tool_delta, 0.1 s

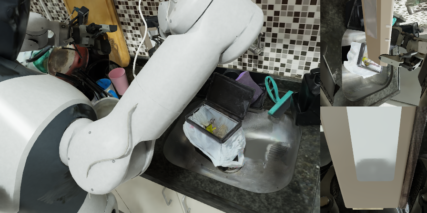R -105 504 760, -38 81 44, 91 24 34, 76. L -257 411 817, 84 44 31, 52 -80 -29, 89. Camera 731, -15 68 72, 98 21 0

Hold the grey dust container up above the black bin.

R500500500500500500459 L487504527500500500499
